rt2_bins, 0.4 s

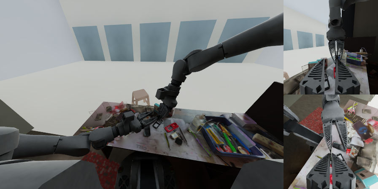R 256 -90 177, -18 29 -94, 92 39 -5, 5. L 265 -46 191, 49 -87 -6, -87 -50 0, 45. Base. Camera -119 24 608, 84 1 -54, 0 -100 -2

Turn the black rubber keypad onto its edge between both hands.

0 129 125 128 128 129 128 214 128 128 128 128 128 128 159 128 128 128
